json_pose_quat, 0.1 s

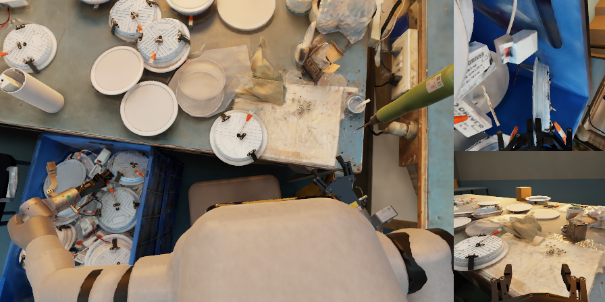R 174 -240 88, 94 34 0, 34 -94 0, 70. L 261 478 -209, 44 -57 -70, 48 -51 71, 4. Camera 127 42 778, 18 -2 -98, -12 -99 0
{"right": {"position": [0.174, -0.240, 0.088], "rotation": [0.124, -0.695, -0.124, -0.698], "gripper": 0.070}, "left": {"position": [0.261, 0.478, -0.209], "rotation": [0.373, 0.861, 0.326, 0.111], "gripper": 0.004}}

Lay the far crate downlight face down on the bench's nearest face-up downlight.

{"right": {"rotation": [0.123, -0.695, -0.123, -0.698]}, "left": {"rotation": [0.372, 0.862, 0.326, 0.112], "gripper": 0.000}}
